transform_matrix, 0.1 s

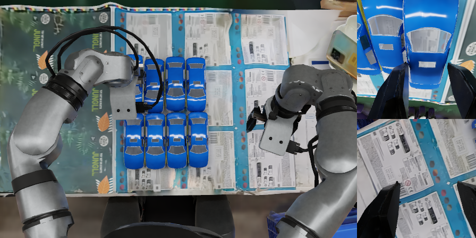R 222 -203 90, -40 13 -91, 32 95 -1, 59. L 345 82 65, 16 -8 -98, -2 100 -8, 41. Camera 150 3 865, 13 -3 -99, 1 -100 3
right matrix: -0.857 0.321 -0.404 0.222 0.296 0.947 0.126 -0.203 0.423 -0.012 -0.906 0.090; gripper: 0.059
left matrix: -0.987 -0.021 0.161 0.345 -0.034 0.997 -0.075 0.082 -0.159 -0.080 -0.984 0.065; gripper: 0.041

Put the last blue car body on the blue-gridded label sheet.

right matrix: -0.857 0.321 -0.404 0.222 0.296 0.947 0.125 -0.203 0.423 -0.012 -0.906 0.090; gripper: 0.060
left matrix: -0.986 -0.022 0.165 0.346 -0.032 0.998 -0.060 0.086 -0.163 -0.065 -0.984 0.045; gripper: 0.034
